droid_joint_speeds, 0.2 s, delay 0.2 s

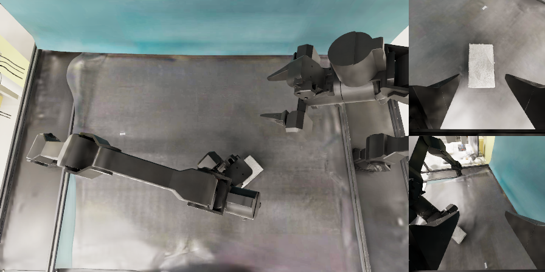R joints 0 69 74 -44 0 0, 74 -129 289, 17 76 -63, 98 -21 0, 86. L joints -26 139 122 -52 -24 -52, -72 -77 59, 31 -40 -86, -75 -66 4, 86. Camera -170 -4 791, 29 2 -96, 2 -100 -2

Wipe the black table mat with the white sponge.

[0.00, 0.00, 0.00, 0.00, 0.00, 0.00, 0.00, 0.05, 0.26, 0.32, -0.12, 0.02, 0.05, 0.00]
